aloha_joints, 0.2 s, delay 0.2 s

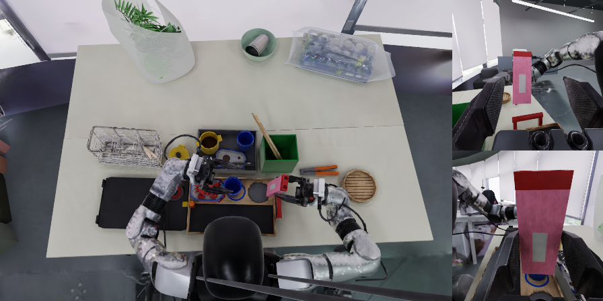R joints -19 -77 42 0 91 -41 75, 224 -135 195, 18 96 23, 98 -19 5, 40. L joints -47 40 -30 6 -65 4 -74, 241 -5 227, -27 -93 26, -96 28 -1, 61. Camera -26 20 1103, 37 -1 -93, -3 -100 0
[-0.820, 0.697, -0.516, 0.097, -1.141, 0.064, -1.284, 0.75, -0.328, -1.344, 0.725, -0.008, 1.583, -0.716, 1.301, 0.49]

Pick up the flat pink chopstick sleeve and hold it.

[-0.813, 0.698, -0.521, 0.089, -1.151, 0.065, -1.284, 0.74, -0.314, -1.189, 0.729, -0.169, 1.573, -0.820, 1.151, 0.00]
